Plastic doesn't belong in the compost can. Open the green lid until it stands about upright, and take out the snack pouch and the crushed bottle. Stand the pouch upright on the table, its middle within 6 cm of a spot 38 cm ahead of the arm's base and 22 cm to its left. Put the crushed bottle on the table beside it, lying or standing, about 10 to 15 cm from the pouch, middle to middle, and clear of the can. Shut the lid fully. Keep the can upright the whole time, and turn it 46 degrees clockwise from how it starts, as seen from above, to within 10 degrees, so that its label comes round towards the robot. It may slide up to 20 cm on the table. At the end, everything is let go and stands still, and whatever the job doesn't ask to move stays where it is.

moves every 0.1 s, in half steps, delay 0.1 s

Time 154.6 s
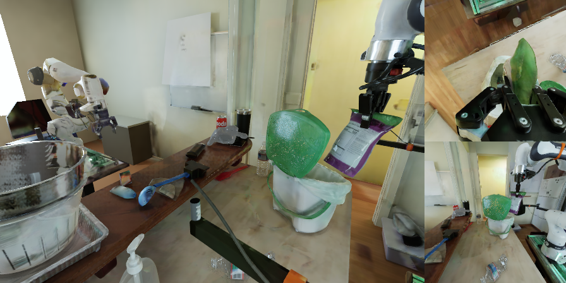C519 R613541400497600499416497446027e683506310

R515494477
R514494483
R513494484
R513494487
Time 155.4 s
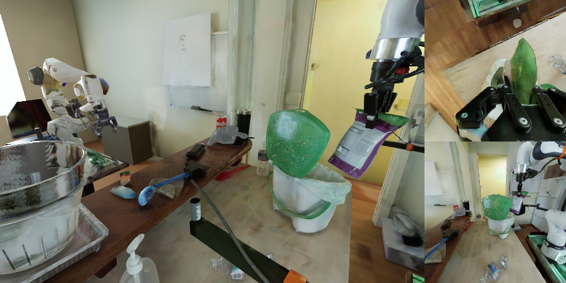C519 R614540397498600499415498447027e685507308

hold
hold
hold
hold
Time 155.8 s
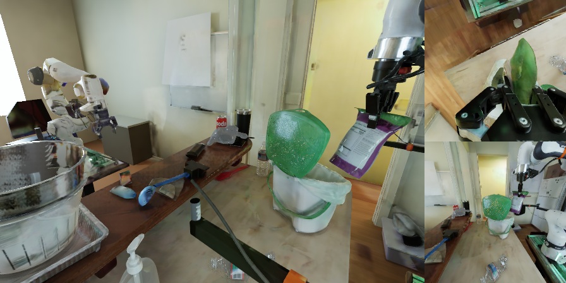C519 R615540397498600500415498447027e685508307

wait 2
R490504472499504496490
R483508444498506494490
R475512419498508491490
R480510431499506496490
R476512427497508497490
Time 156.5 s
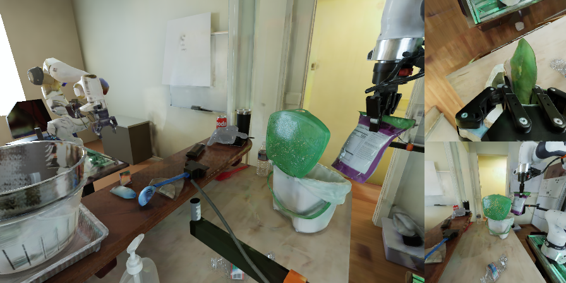C519 R613541391503600500414503449027e685508306

R474516421496510498490
R469520412493510498490
R456526412493512495490
R447532417493512495490
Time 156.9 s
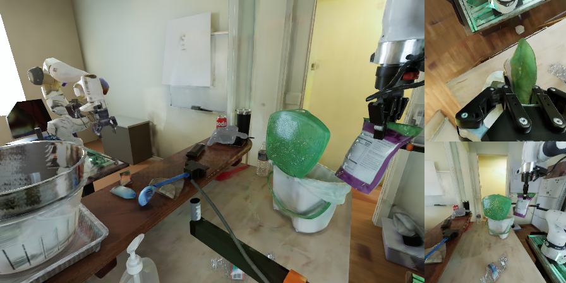C519 R608543378507600499411506454027e686509302

R445534426493512495490
R438540437493512495490
R430544449493512495490
R418546456493512495490
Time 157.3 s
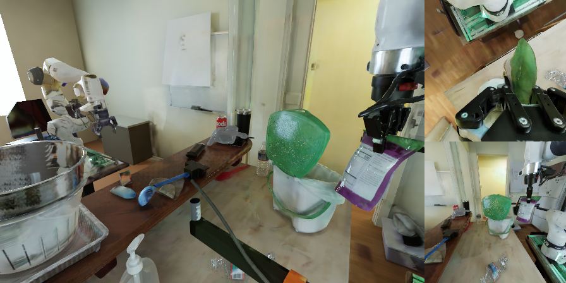C519 R602548369512599497410510458027e684509301

R410550463493512495490
R407550465495512494490
R404550465493512495490
R427536474496508498490
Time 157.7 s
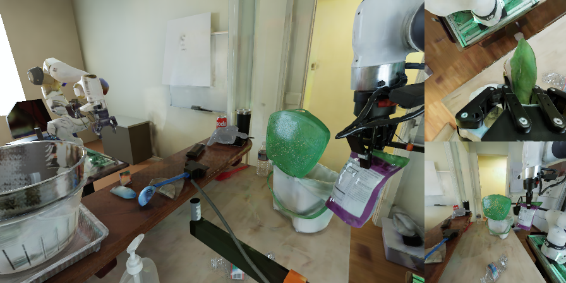C519 R591555363517599496408514464027e679505302

R426534473494508499490
R423536470494510499490
R413540463493512498490
R426532470494508499490
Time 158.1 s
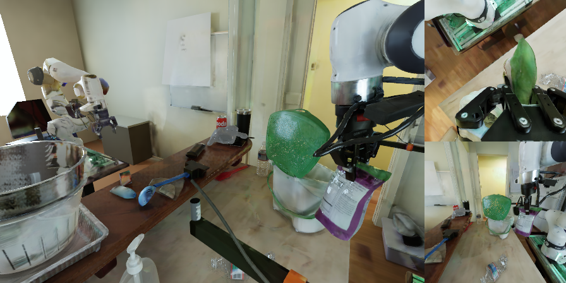C519 R583561359520598494407517468027e672502305

R423532470493508498490
R416532468493510498490
R405536464492512496490
R422526471493508498490
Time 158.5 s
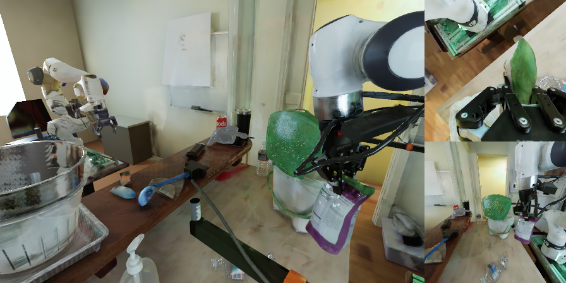C519 R574568355523597493406520472027e665500307

R418528469493508498490
R412530469493510498490
R404534462492512496490
R421524470493510498490
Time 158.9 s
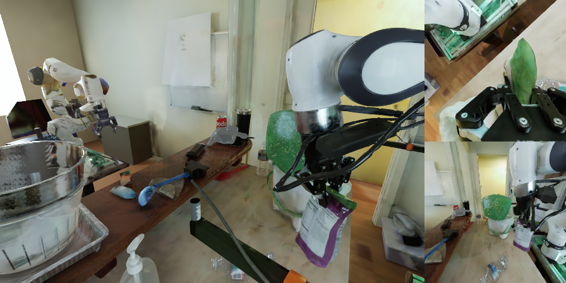C519 R565573351526596491406524476027e657497311

R416528468492510496490
R411530467492510496490
R401536462492512496490
R419528468493510498490
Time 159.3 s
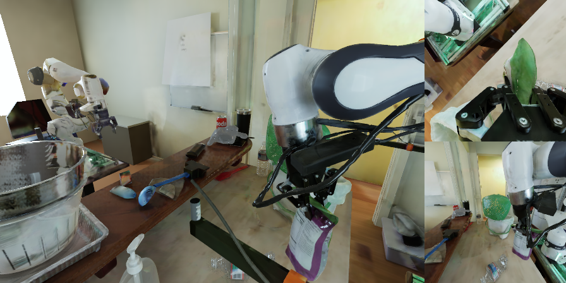C519 R555579347530595489406528480027e647496316

R416530468492510496490
R412532466492512496490
R403538461492512496490
R419530468492510496490
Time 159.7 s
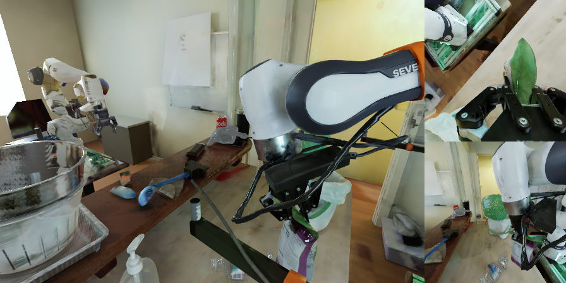C519 R548584343533594488406530484027e638496320

R425542469492510496490
R429554473492510499490
R440544477493508501490
R454552481493506501490
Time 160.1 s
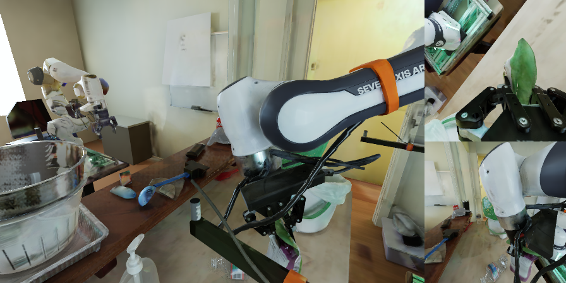C519 R540591340535593486407533487027e629497324

R465552485494506502490
R471548487494504502490
R478546489495504504490
R484542490495504504490
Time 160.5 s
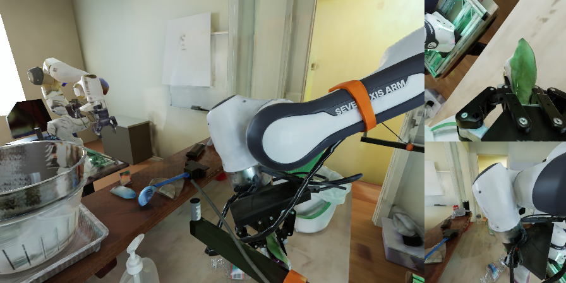C519 R536599339536592484407534487027e624499327

R487538490495504504490
R488532489497504505490
R490528490497502505490
R490520490497502505490
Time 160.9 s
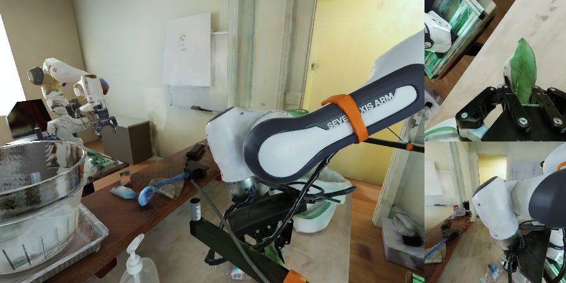C519 R536604339536592484407534487027e622499328

R490518490
R488520492
R488522492
R489518493
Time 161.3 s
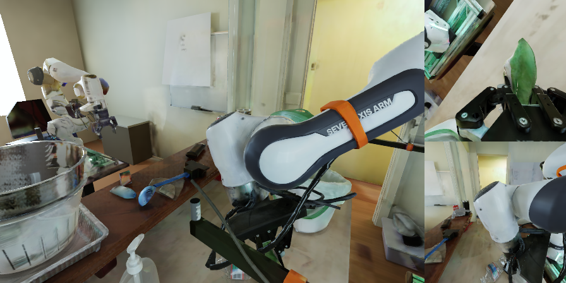C519 R536606339536592484407534487027e621500328

R489514493
R489508493
R489506493
R489506493
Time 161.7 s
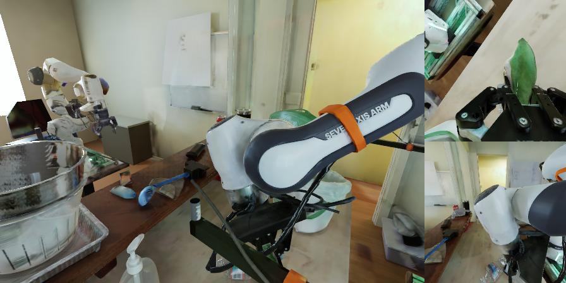C519 R536608339536592484407534487027e621500328

R489506493
R491504495
R493502495
R495502497
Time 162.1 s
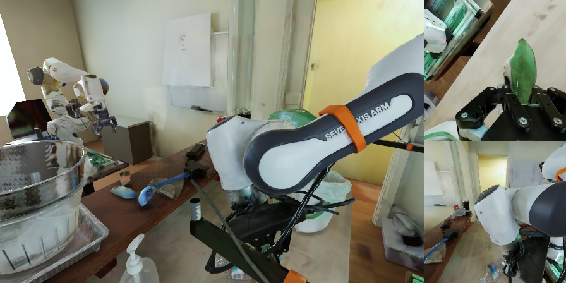C519 R535608338534592483406533488027e621500328

R497502497
R497502497
R497502497
hold
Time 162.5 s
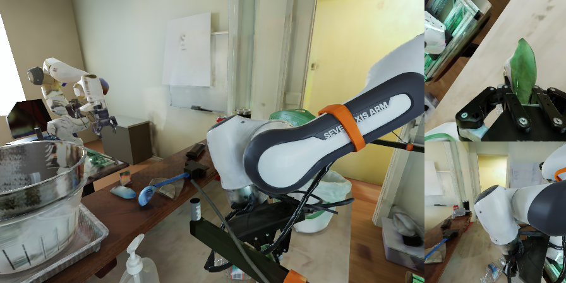C519 R535608338534592482406532488027e621500328

hold
hold
hold
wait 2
R501502502500500500535
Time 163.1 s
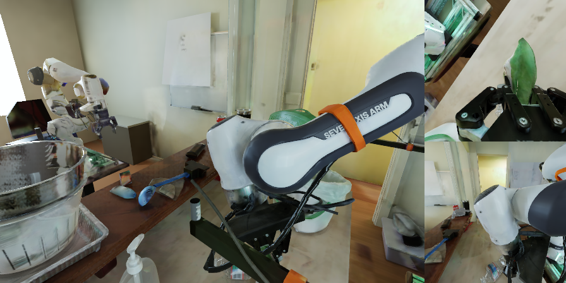C519 R534608338534592482406532488026e621500328

R501502502500500500535
R501502502500500500535
R504500505500500497527
R504494505502500499519
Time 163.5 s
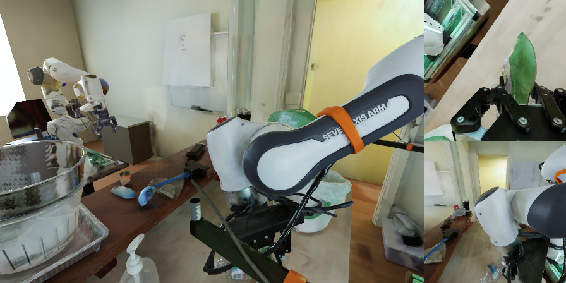C519 R534609337533592482406532488047e620500328

R504490505502500499510
R503490503
R503490503
R503490503
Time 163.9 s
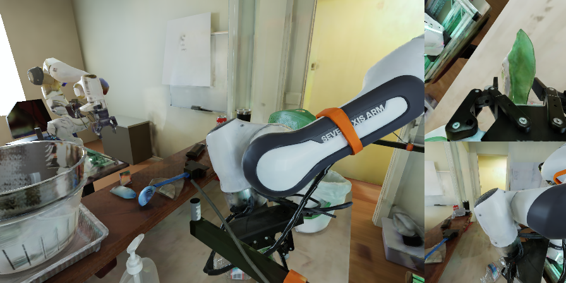C519 R534610337533592481406532488062e620500328

R503490503
R504492505
R505494503
R504496502
hold
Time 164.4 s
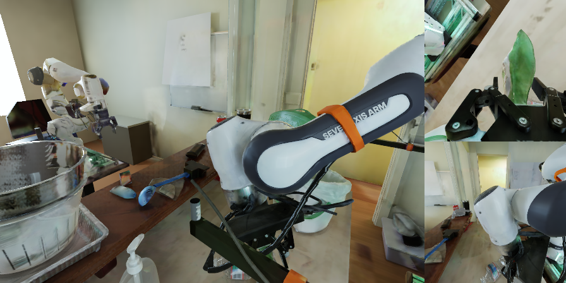C519 R534608338533592482406532488062e621500328

R489466509
R474432516
R464402522
R458390524
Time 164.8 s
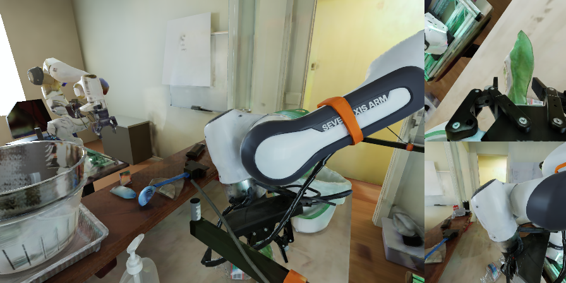C519 R533603339534592482406533488062e621500328

R487408529500488503500
R515434531499476506500
R549462535499464508500
R573480536500458510500
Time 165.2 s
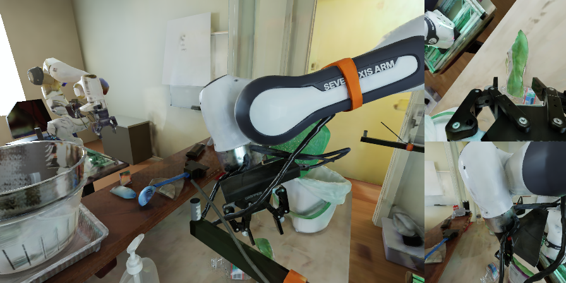C519 R531588343534593484406531482062e623499328

R570492528499464508500
R581498526500464510500
R587502530500460513500
R573506526500466513500
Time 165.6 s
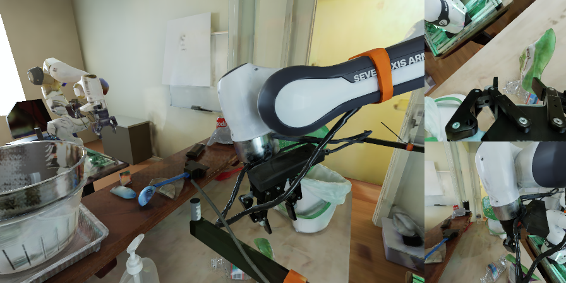C519 R541585348533594490411528465062e631497324

R575506529501462514500
R581504532501458517500
R567506528501464514500
R573506528501464517500
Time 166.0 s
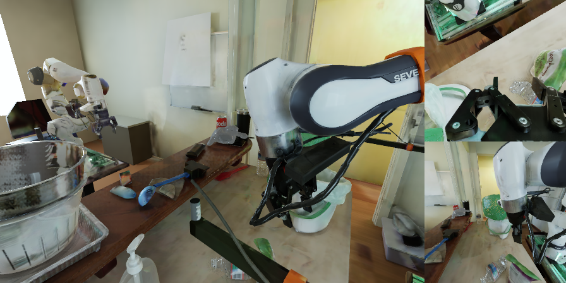C519 R553583352531595495418524448062e644496319

R577504530501460517500
R564506528503464516500
R570504528503462516500
R574504530504458517500
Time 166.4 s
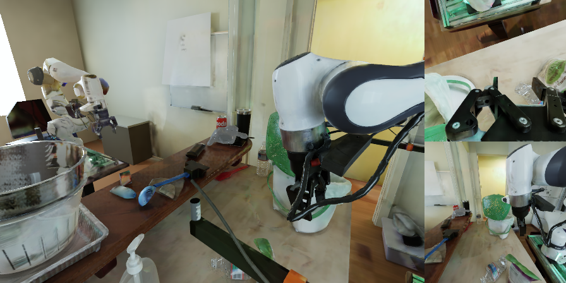C519 R563581356527596499426520436062e655497315

R562506524503464516500
R567504525503462516500
R571504527501458517500
R557506523503462516500
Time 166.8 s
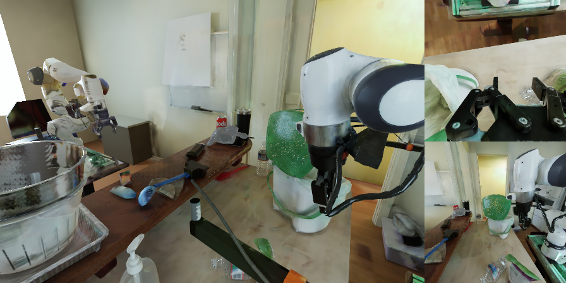C519 R574580361522597503437517424062e667500310

R560504529504460517500
R561504533504454517500
R546506527503462516500
R548506536502460519500
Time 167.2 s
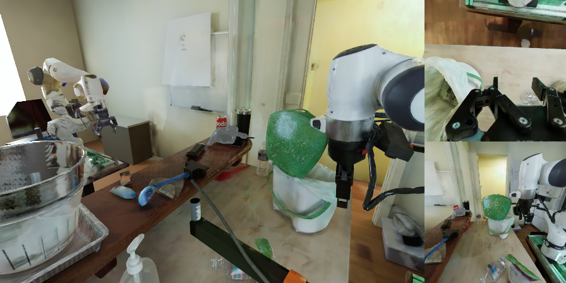C519 R584579366517598506452514414062e679505307

R550506545502454519500
R550506555504448520500
R548506559504444520500
R541508562505444522500
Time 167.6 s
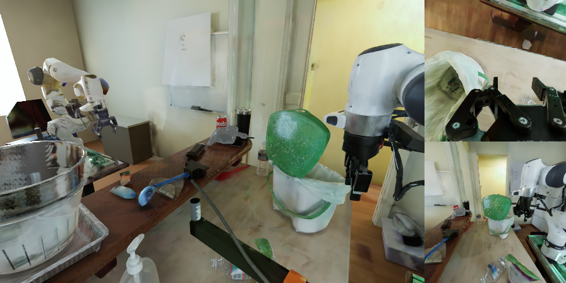C519 R595578374508599508473510404062e691512306

R533508566505442522500
R526510569505442522500
R521508573504442520500
R517508571504446520500
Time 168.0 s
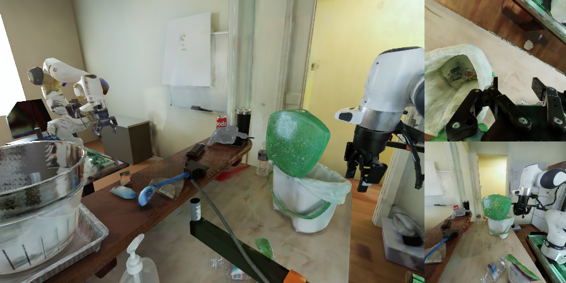C519 R602579385498600508499508400062e699518307

R512506565504452517500
R506502557504460515500
R496496539505472512500
R492492538506476511500
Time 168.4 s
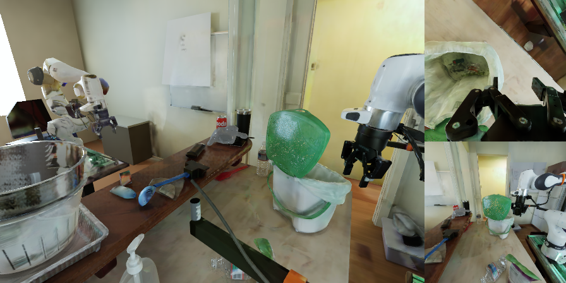C519 R607581393491599506518508402062e703521310

R491490536506478511500
R494490536506480511500
R492490535505482509500
R493490532505484509500
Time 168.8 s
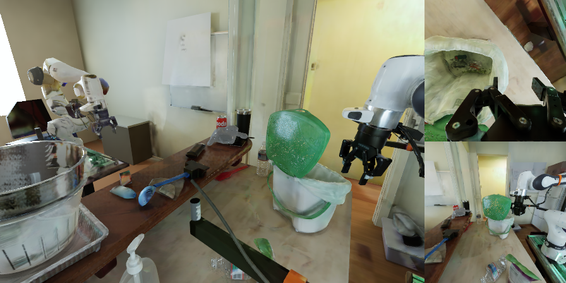C519 R608581396488599505525508404062e705522311

R493490532506484508500
R493490532506486508500
R491490530506486508500
R489490525506490508500
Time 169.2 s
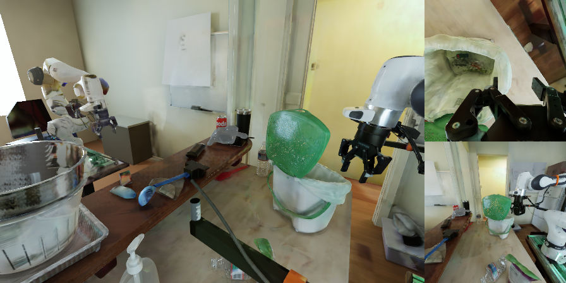C519 R609582398486599504531508405062e705523313

R487490521506494508500
R486490517506496508500
R484490516505496506500
R484490516505496506500
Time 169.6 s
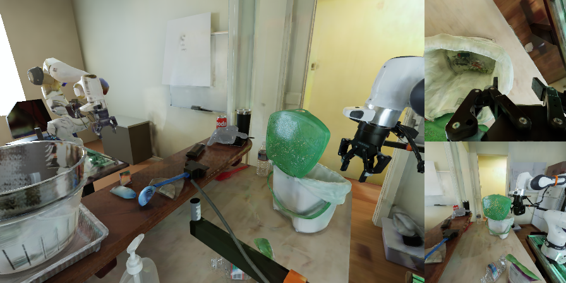C519 R609582399485599504533509406062e706523314

R484490516505496506500
R487492513504498505500
R494494508
R497498503
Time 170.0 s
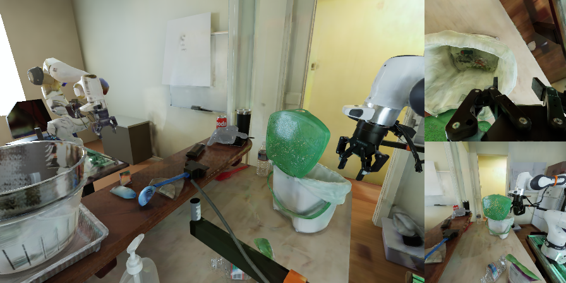C519 R608580401483598506534511407062e706523314

hold
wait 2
R494528502
R489552506
R490554503
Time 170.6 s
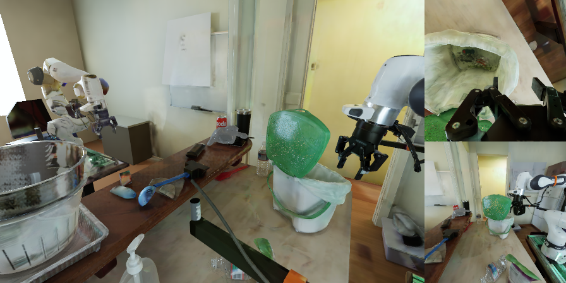C519 R607581402482598506534512407062e706523315

R488560502
R488558502
R490554503
R491550502
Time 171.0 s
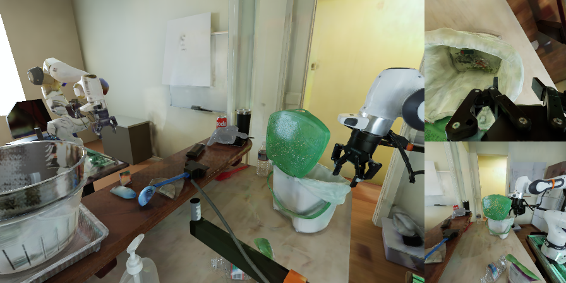C519 R605590403482598506535512407062e706522317

R493544501
R494536499
R494532499
R496530501
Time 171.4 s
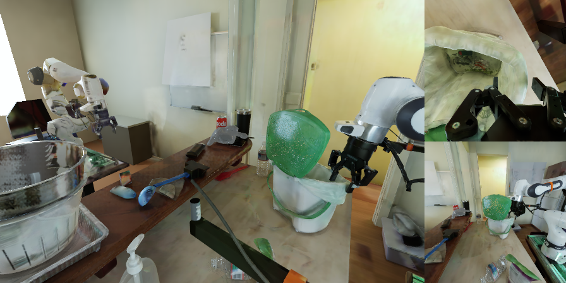C519 R604594403482598506535512407062e705521318

R497530500
R497530500
R499526498
R499520498500502497460
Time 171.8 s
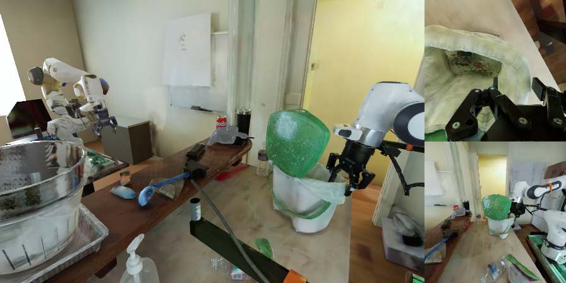C519 R604597404482598506536512407062e704521318

R500514497500504497460
R500510497500504497460
R500510497499504498460
R500510497499504498460
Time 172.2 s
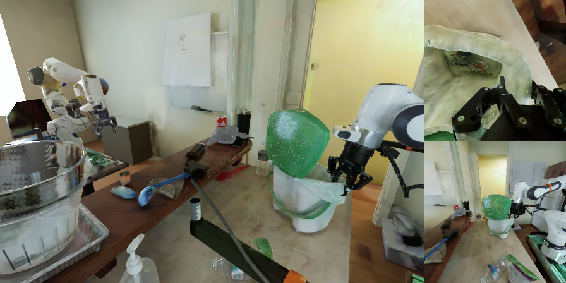C519 R604598404482598506536512408036e704520319

R500508497499504498468
R502506499499504498478
R502504499500504500487
R503502497500502500495
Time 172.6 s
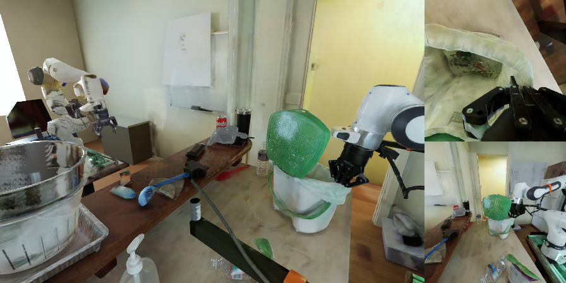C519 R603598404482598506535512407005e703520319

R503502497500502500495
R503502497500502500495
R503502497
R503502497
R503502497
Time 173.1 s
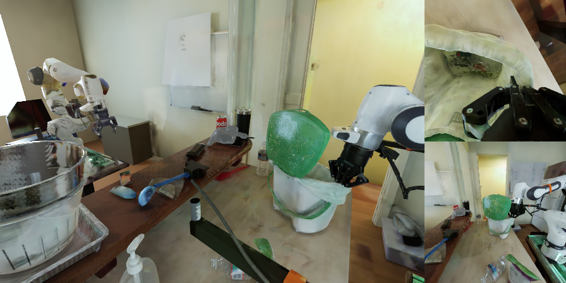C519 R603598404482598506535512407005e703520319

R503502497
R503502497
R503502497
R503502497
R503502497
R503502497
R503502497
R503502497
R503502497
R503494497
R503484497
R491484486500514500495
R482482476500528500495
R471482467500538500495
R462482464500544500495
